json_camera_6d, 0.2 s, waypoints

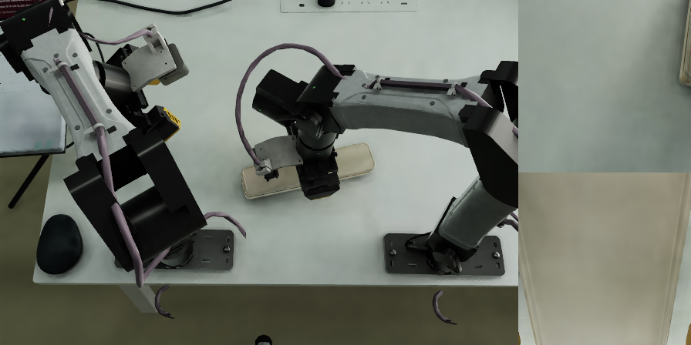R 88 -9 879, 1 37 93, -22 -90 36, 75. L -146 -110 763, 56 7 83, 41 85 -34, 79. Camera 851, 1 -36 -93
{"right": {"position": [0.088, -0.009, 0.879], "rotation": [-0.974, 0.210, -0.078, -0.224, -0.904, 0.364], "gripper": 0.075}, "left": {"position": [-0.146, -0.110, 0.763], "rotation": [0.724, -0.528, -0.444, 0.408, 0.846, -0.342], "gripper": 0.079}}

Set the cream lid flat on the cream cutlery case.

{"right": {"position": [0.087, -0.031, 0.859], "rotation": [-0.981, 0.166, -0.100, -0.190, -0.925, 0.330], "gripper": 0.075}, "left": {"position": [-0.146, -0.110, 0.763], "rotation": [0.724, -0.528, -0.444, 0.408, 0.847, -0.342], "gripper": 0.080}}
